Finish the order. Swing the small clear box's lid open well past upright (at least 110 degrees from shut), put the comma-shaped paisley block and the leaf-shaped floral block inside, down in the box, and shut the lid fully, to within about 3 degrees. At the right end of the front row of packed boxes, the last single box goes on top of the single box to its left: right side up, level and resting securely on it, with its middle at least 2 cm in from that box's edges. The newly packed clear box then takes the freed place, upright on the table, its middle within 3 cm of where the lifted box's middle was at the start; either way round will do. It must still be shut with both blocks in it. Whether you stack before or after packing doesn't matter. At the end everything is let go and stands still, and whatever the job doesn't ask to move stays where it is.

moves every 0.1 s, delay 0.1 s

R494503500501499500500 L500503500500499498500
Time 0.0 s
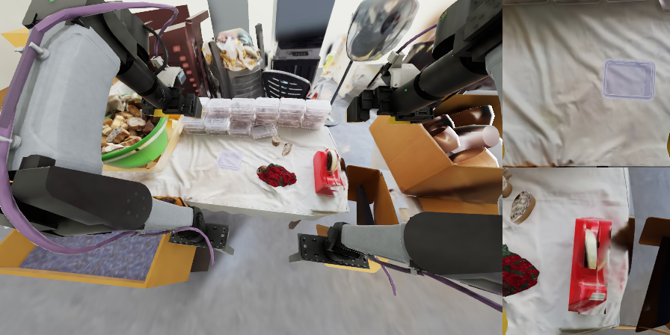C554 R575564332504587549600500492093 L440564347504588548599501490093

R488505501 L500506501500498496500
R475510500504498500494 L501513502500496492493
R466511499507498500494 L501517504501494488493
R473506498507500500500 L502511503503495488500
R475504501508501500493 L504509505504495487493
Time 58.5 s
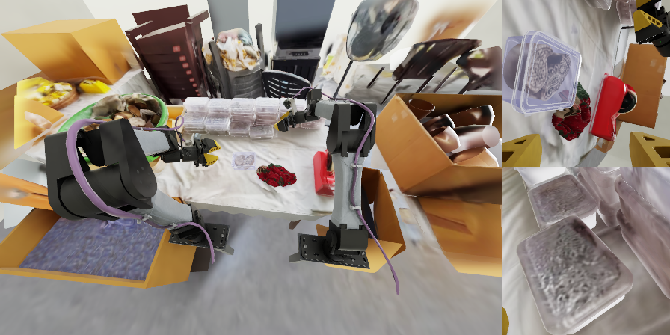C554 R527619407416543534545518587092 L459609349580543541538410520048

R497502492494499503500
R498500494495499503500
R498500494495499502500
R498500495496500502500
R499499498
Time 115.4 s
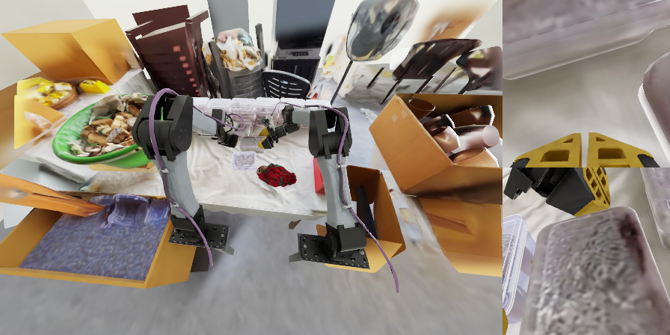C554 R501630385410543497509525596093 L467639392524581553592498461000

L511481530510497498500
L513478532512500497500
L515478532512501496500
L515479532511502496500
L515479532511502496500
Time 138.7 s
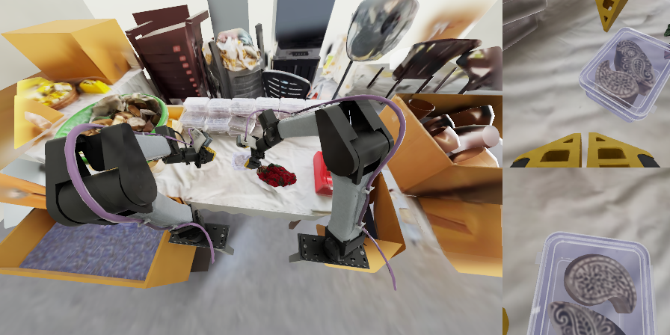C554 R483625355426567505491483598092 L453616353568553551560500420000

R502491493506497496500
R503491495505499497500
R504489498504499498500
R504488500504500499500
R504487501504500499500
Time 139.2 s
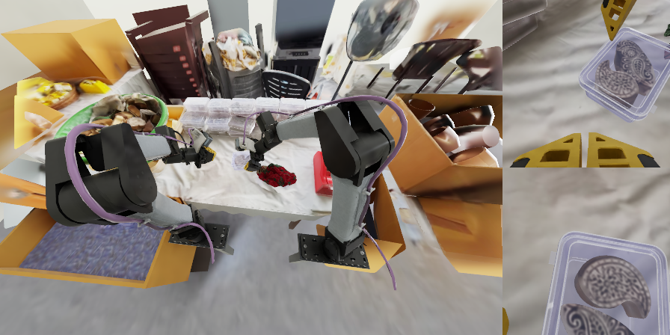C554 R483626353428569504487481597092 L453616353568553551560500420000

R504487501504500499500
R504487502504500499500
R503488501503500500500
R503493501
R502499501
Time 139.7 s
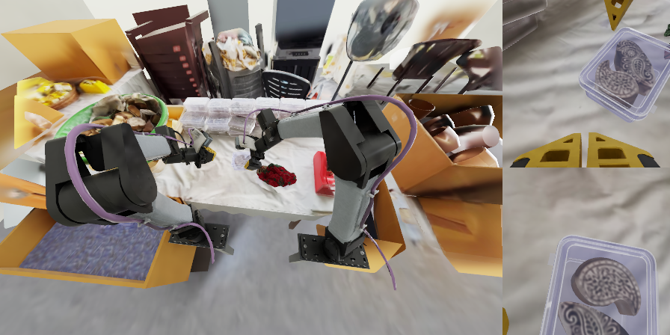C554 R483623353428569506487478597092 L453616353568553551560500420000

R501502500
hold
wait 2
R494502500501500500500
R488503500502499500500
R485510501503498500500
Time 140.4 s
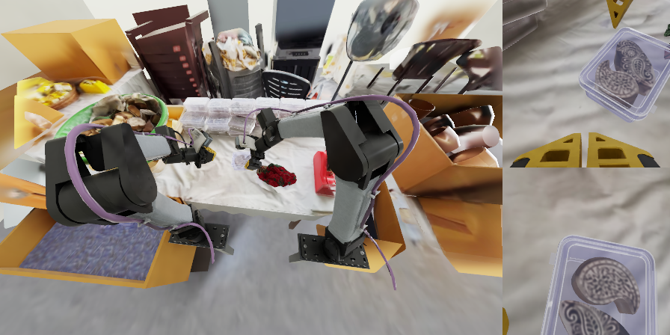C554 R483623353428570506486477596092 L453616353568553551560500420000

R481517502503498500500
R486526505
R492534507
R497535509
R499532508
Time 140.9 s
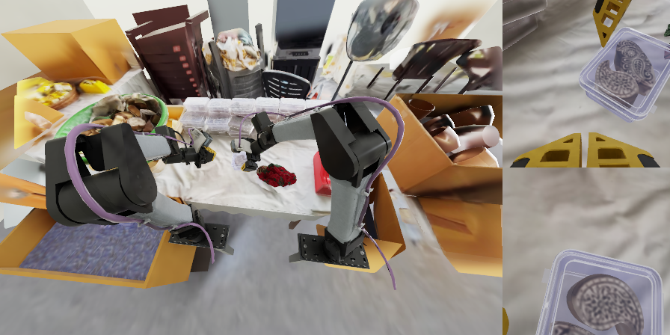C554 R479627353428569507484474595092 L453616353568553551560500420000

R499523507
R500516507500502500500
R500513509499503500500
R501512511498505500500
R501513513497506500500
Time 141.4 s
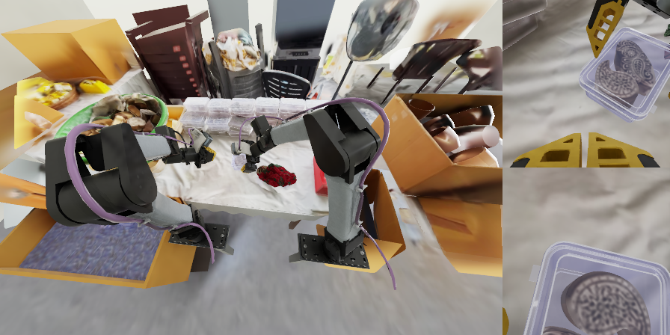C554 R478631355428569508484473595092 L453616353568553551560500420000

R501512512497505500500
R500510513496506500500
R499508515495508501500
R498508514492510501500
R499510512488512501500
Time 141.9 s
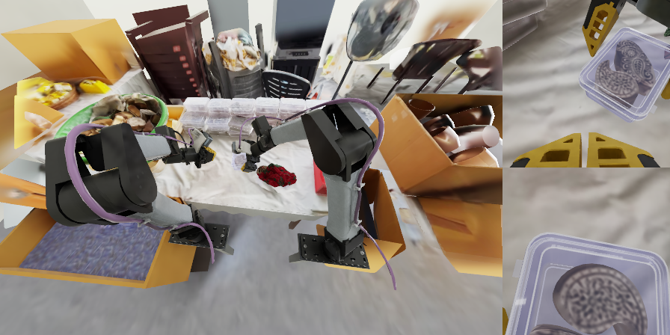C554 R479632357429570509489476597092 L453616353568553551560500420000

R499511510487512501500
R500511508486512501500
R500511506487510501500
R500510505488508501500
R500509505491506501500
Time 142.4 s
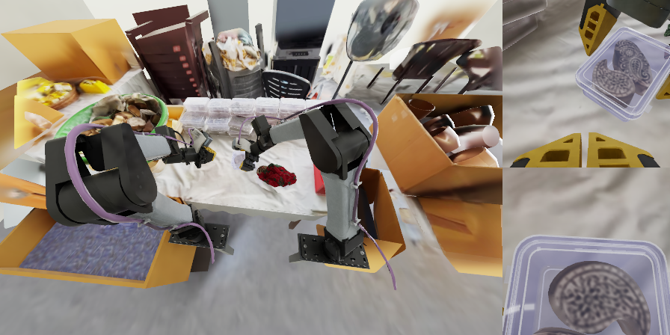C554 R479633358429570509501488599092 L453616353568553551560500420000

R499508504494504501500
R499508504496503501500
R499507504497502501500
R499507504497501501500
R499506503
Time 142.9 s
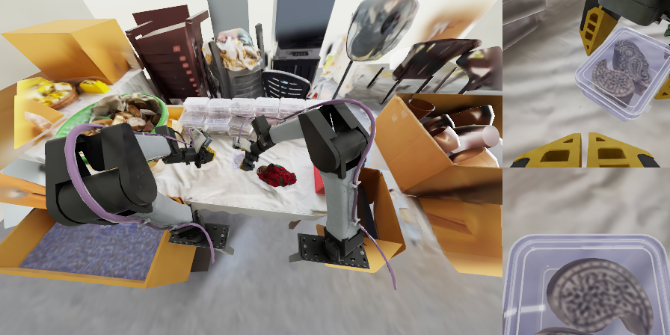C554 R479634358430571508505493600092 L453616353568553551560500420000

R499504502
hold
R498499501
R498498501
R498499501
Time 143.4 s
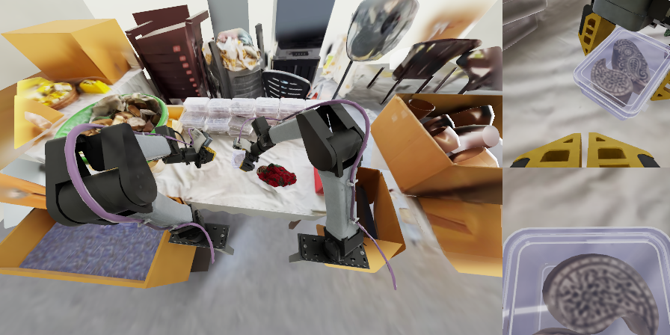C554 R479636359430571507506495600092 L453616353568553551560500420000

R499499500
hold
hold
R500500500500500500486
R500500500500500500486
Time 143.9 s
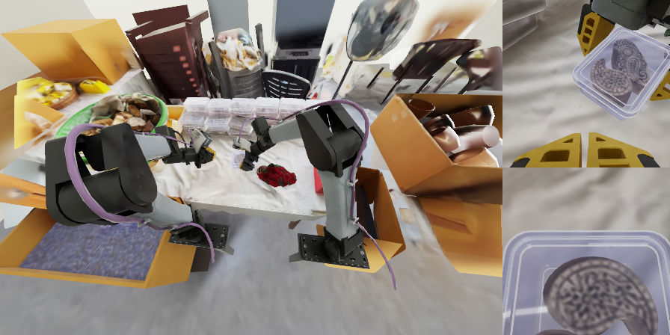C554 R479636359429570507505495600091 L453616353568553551560500420000

R500500500500500500488
R500500500500500500488
R500500500500500500488
R500496500
R500492500
R504480503500502500490
R509468505500505501490
R519464514500508501490
R528459521500510501490
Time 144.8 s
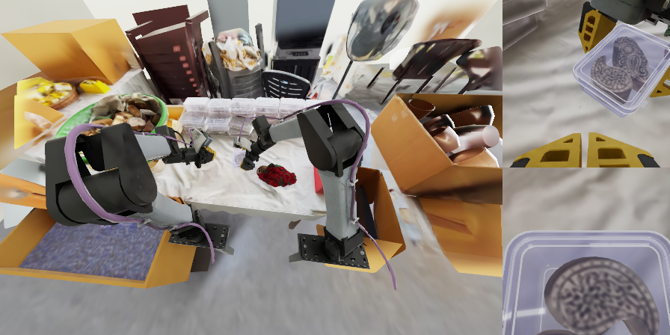C554 R480635360430571507508498600090 L453616353568553551560500420000

R526459522502509502490
R527464525502508502490
R527472524501507501490
R525477523501506501490
R526484526501505501490
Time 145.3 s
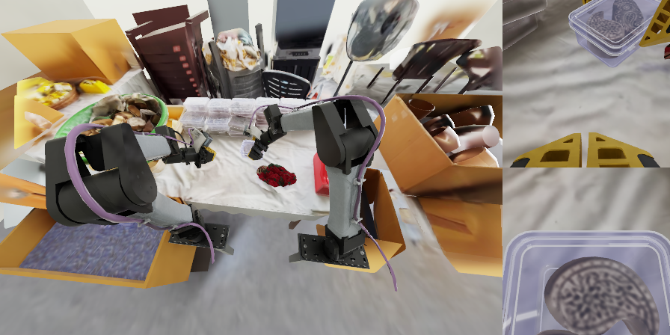C554 R492627371431571516521498598090 L453616353568553551560500420000

R525494526499504501490
R522500525498503501490
R521506526497502500490
R520507527497502500490
R516504526
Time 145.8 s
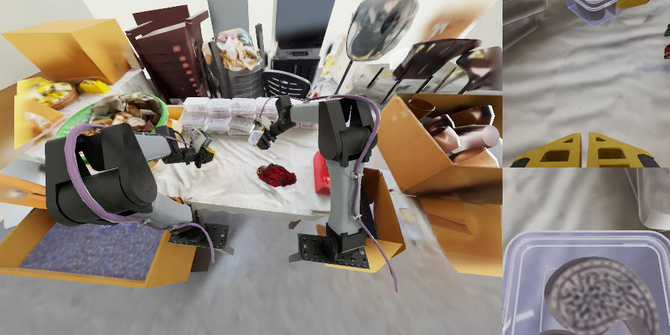C554 R502626384432570522529498596090 L453616353568553551560500420000

R515505527499501500490
R513506529
R510506527498500501490
R506509524
R503510516497499500490
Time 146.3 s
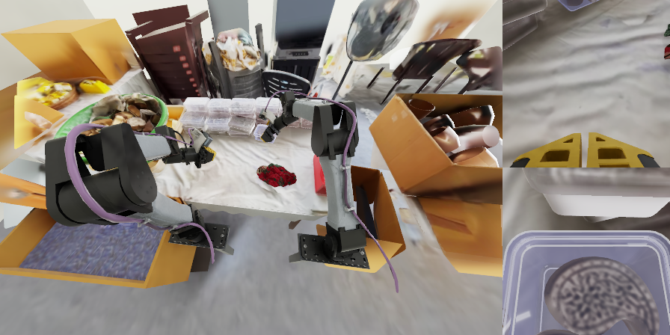C554 R508629400433570526533497594090 L453616353568553551560500420000

R499509512497498500490
R498507508497498500490
R499504505497498500490
R497504501497498501490
R496505498498498501490
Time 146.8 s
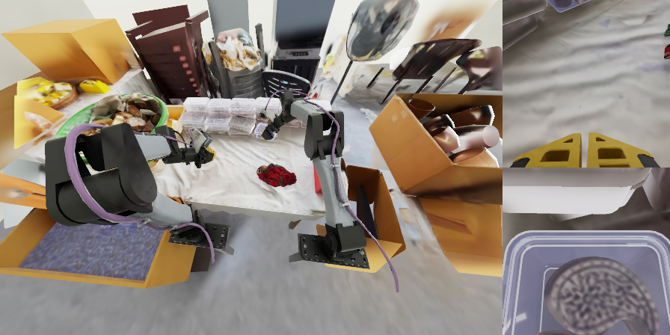C554 R509633407433570525533498594090 L453616353568553551560500420000

R495506497
R494506498
R493505498
R493503499
R494504498
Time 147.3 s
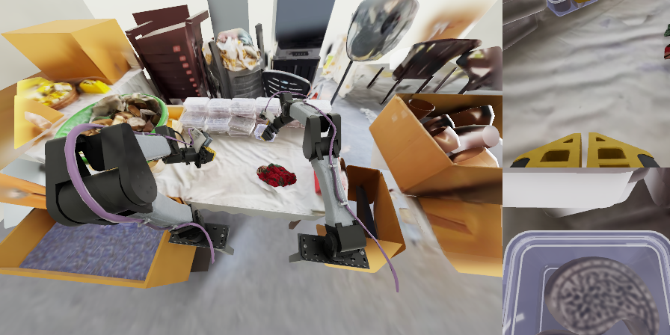C554 R509635408433570524533499594090 L453616353568553551560500420000

R495504498
R496504498
R496504497
R495504497
R496504497
R496503497
R496503497
R496503497
R496503497
R497503497
R497503497
R498503497
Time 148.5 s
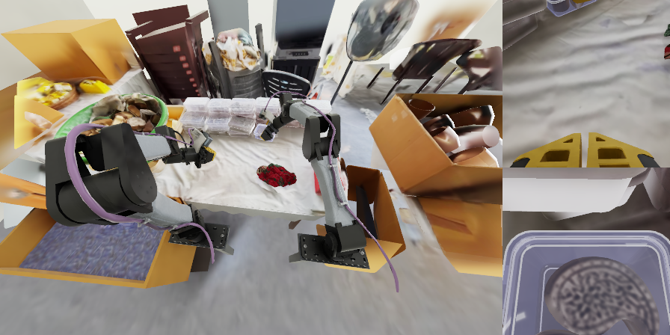C554 R508635408433570525533498594090 L453616353568553551560500420000

R499503498
R499504498
R500503498
R500503498
R500503498
R500503498
R500503498
R500503498
R500503498
R500503498
R500502498
R500502498
R500502499
R500502499499500500514
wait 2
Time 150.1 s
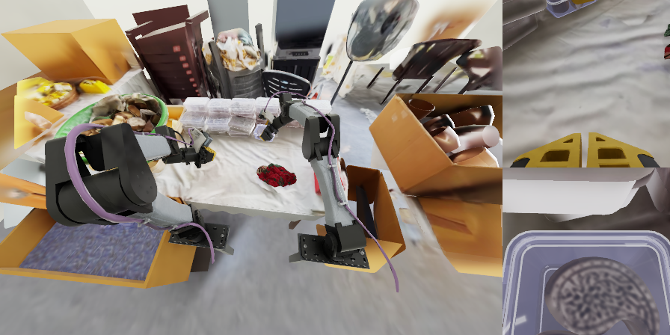C554 R507636408432570523532500595091 L453616353568553551560500420000

R502496502
R503487506503501499500
R504486507504501499500
R506486507504502499500 L500500500500500500514
R509489507504502499500 L500500500500500500507
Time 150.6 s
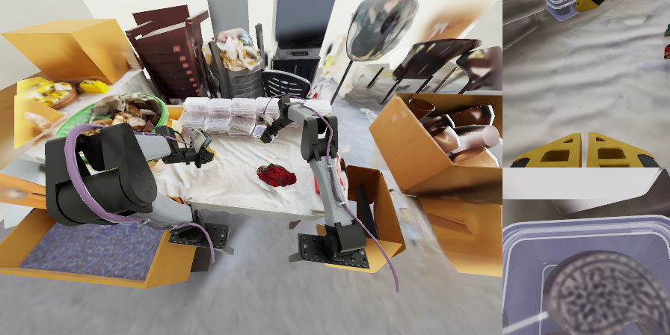C554 R507639406432570520531503595092 L453616353568553551560500420001

R511488505504502499500 L500500500500500500512
R512485503504501499500 L500500500500500500506
R516480502504501499500 L500500500500500500517
R519473502505501499500 L500500500500500500512
R522468500505501499500 L500500500500500500518
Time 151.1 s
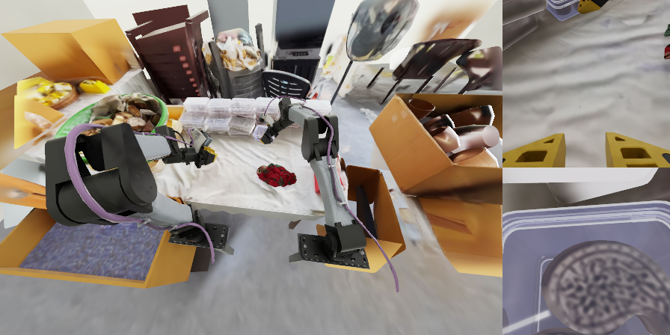C554 R508640405432571519532505595092 L453616353568553551560500420022

R524463499505501500500 L500500500500500500512
R526458499506500500500 L500500500500500500518
R527454498507500500500 L500500500500500500512
R532453493507499500500 L500500500500500500516
R537455488506499500500 L500500500500500500510
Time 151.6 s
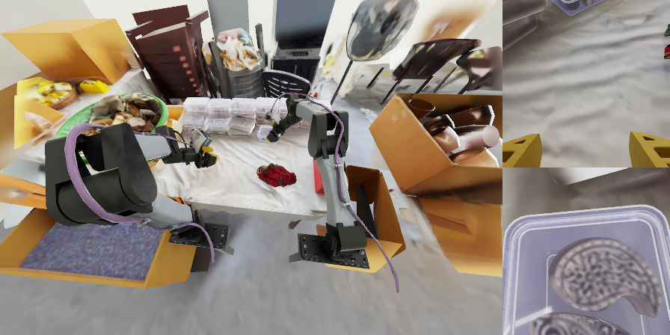C554 R517635403433572520534505594092 L453616353568553551560500420050

R540459484505498501500 L500500500500500500507
R538463482505498501500
R528469484505498500500
R521472484505498500500
R516472486505497500500
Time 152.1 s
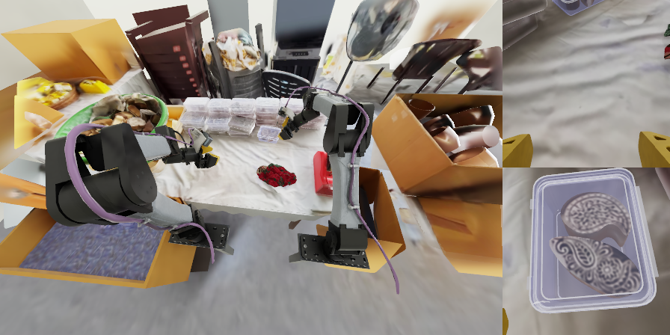C554 R532626398433571522535504594092 L453616353568553551560500420059

R513473486505497500500
R511474488505497501500
R513476489505499501500
R511477493505499500500
R509478494505499500500
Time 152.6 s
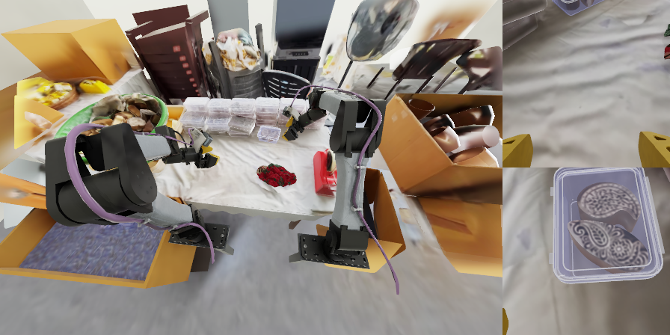C554 R535624394433571521533504594092 L453616353568553551560500420059

R508477494505499500500
R508477492505499500500
R509477492505499500500
R508478494505499500500
R506479496505499500500
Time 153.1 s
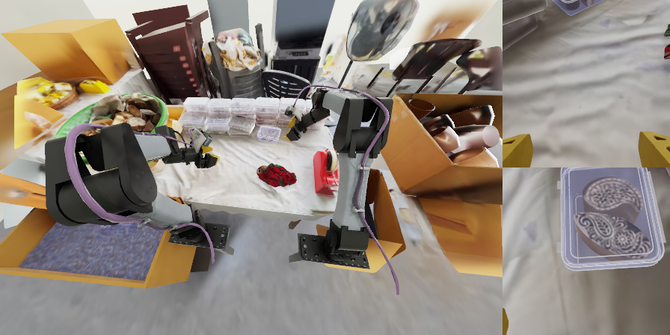C554 R537622392433571521533503594092 L453616353568553551560500420059

R504482497504499501500
R503482497504499501500
R503482497504500501500
R503483498504500500500
R503484499504500500500
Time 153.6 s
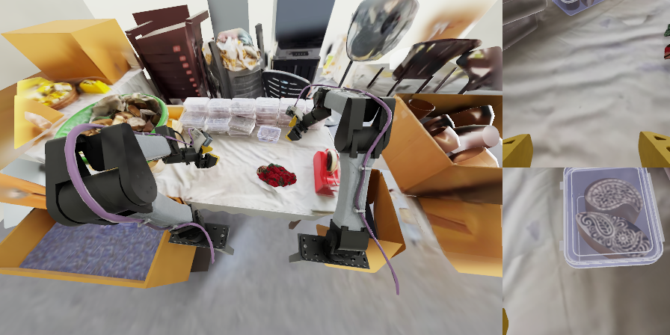C554 R538621391432571521532503595092 L453616353568553551560500420059

R502488501503500500500
R501495500
hold
R500502500
R500502500
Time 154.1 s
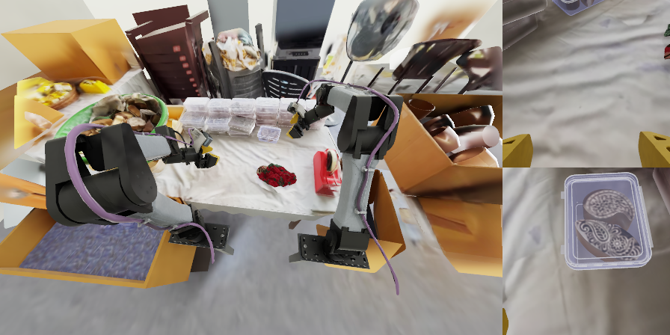C554 R539617391432570524532500595092 L453616353568553551560500420059

R500502500
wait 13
R500506502500499501496
R501511504501499502500
R501520507502499505487
R502530509502499508489
R501540510502498509485
R500545510501498510490
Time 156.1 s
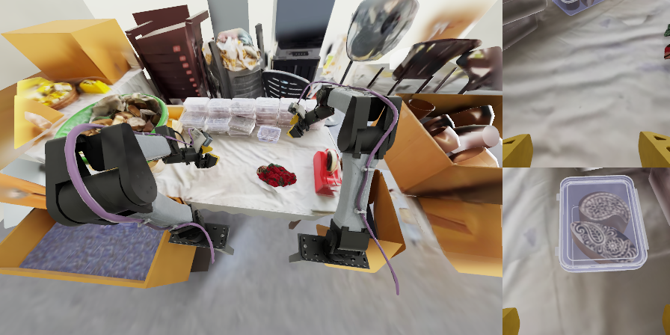C554 R539619392430567525532499595077 L453616353568553551560500420059

R497543510502498510485
R495539510504497511489
R489535509504497511485
R484533509504497511490
R480526508503497510491
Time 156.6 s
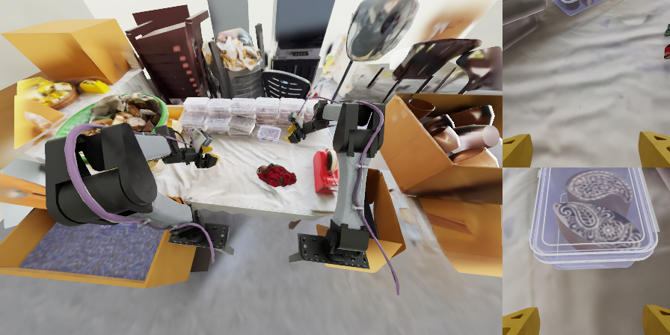C554 R538633396422558525531500595053 L453616353568553551560500420059

R479520507502498508495
R479514505501499506500
R479510503500499504500
R482510502499499503500
R484510502499500503500
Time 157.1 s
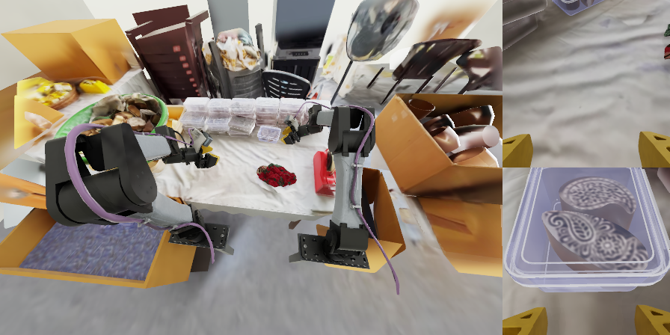C554 R533637399419552526529498596046 L453616353568553551560500420059

R485511502498500503500
R485512502498500502500
R484512501498500502500
R484513501
R487514500
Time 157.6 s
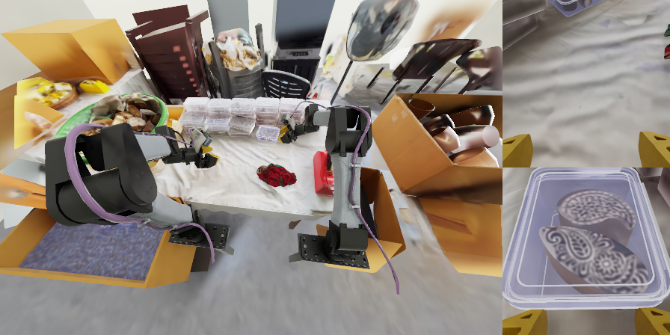C554 R529636400418551527530497595046 L453616353568553551560500420059

R488515500497500501500
R488515500497500501500
R489516500497500501500
R488515500
R489514500
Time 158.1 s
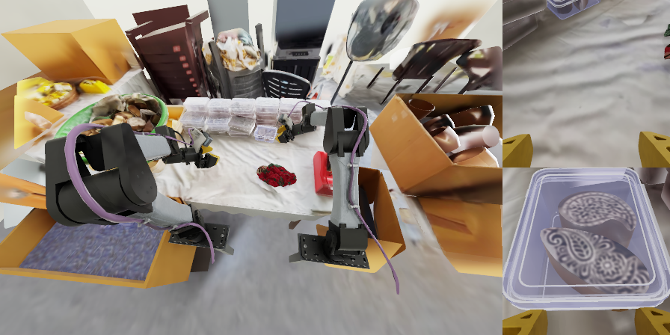C554 R526636401418550527530498595046 L453616353568553551560500420059

R491514500
R493514500
R495514500
R496515499
R496515499
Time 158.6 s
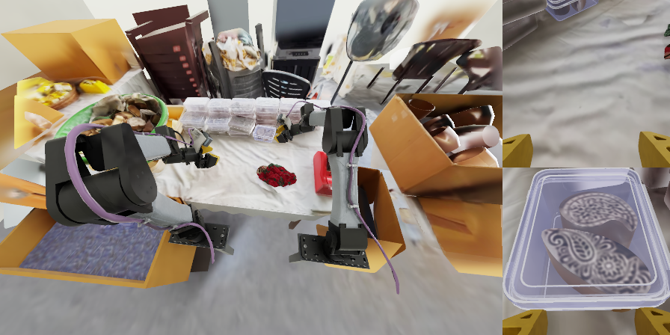C554 R524636401417550526530499595046 L453616353568553551560500420059

R496515499
R496513499
R497509499
R499503500
hold
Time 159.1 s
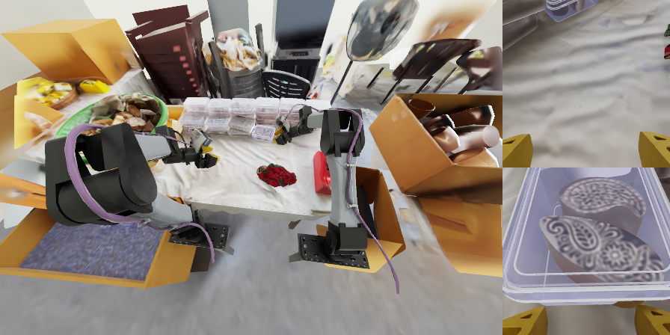C554 R523639401417550525529500596046 L453616353568553551560500420059

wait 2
R504499500
R508499500
R512496499
R514494497
R519487494500500499504
R524480493
R525468490501500500511
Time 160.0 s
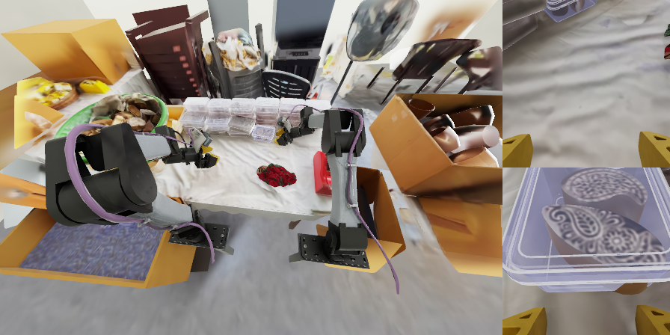C554 R525640400418551525530502596048 L453616353568553551560500420059

R524455488502500500509
R521442487504499500513
R517434487505498501509
R512441489505498501508
R509451490504498502500
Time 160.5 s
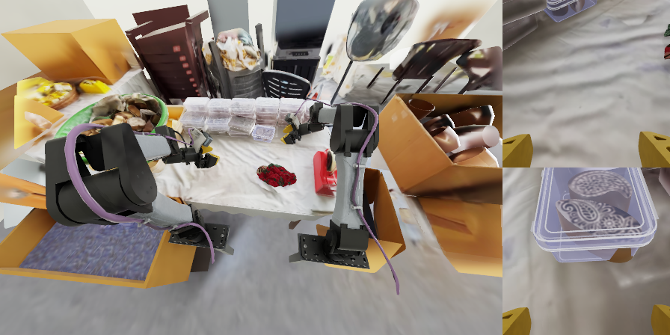C554 R534632396419553525531503595066 L453616353568553551560500420059

R505463493504498502500
R503468496504499502500
R502468499505499502500
R502468500506499502500
R502468500506499502500
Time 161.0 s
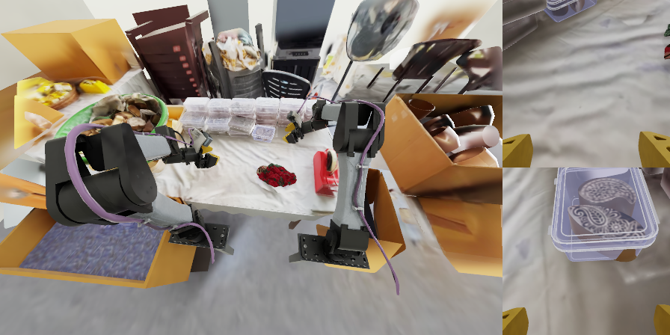C554 R535629394419553523530504595069 L453616353568553551560500420059

R502468501506499502500
R502471501506499502500
R502479502504499501500
R501491501
hold
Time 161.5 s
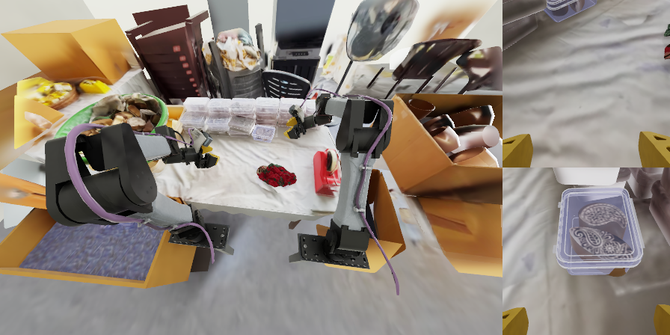C554 R535620395418551526529499596069 L453616353568553551560500420059

R500506498
R500506499
R500506499
R500505500
R500505500
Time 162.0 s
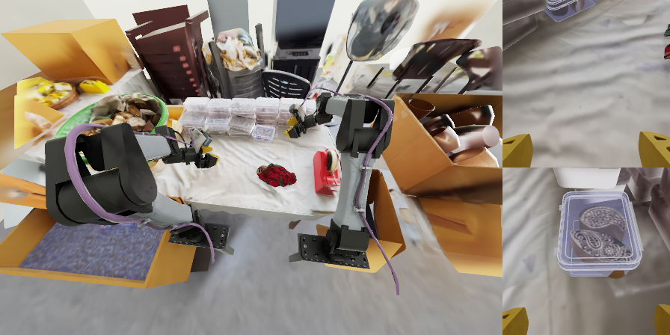C554 R535620395418551525529499596069 L453616353568553551560500420059

R500505500
R500505500
R500505500
R500505500
R500505500
R500505500
R500504500
R500504500
R500504500
R500504500
R500504500
R500503500
R500502500
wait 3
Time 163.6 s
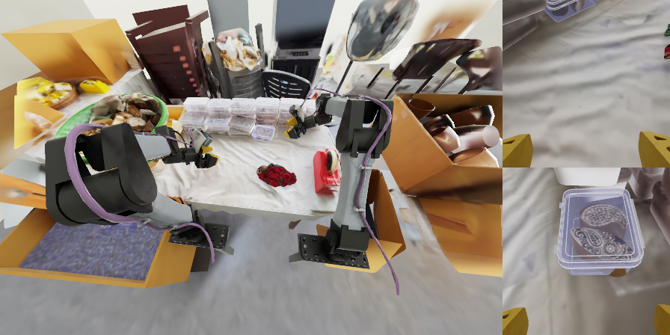C554 R535620394418551525529500596069 L453616353568553551560500420059

hold
hold
hold
hold
hold
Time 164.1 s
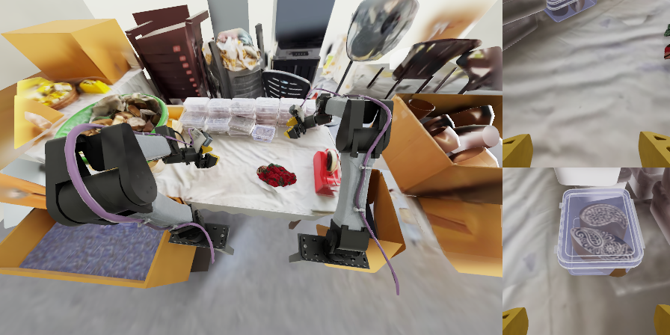C554 R535620394418551525529500596069 L453616353568553551560500420059

done
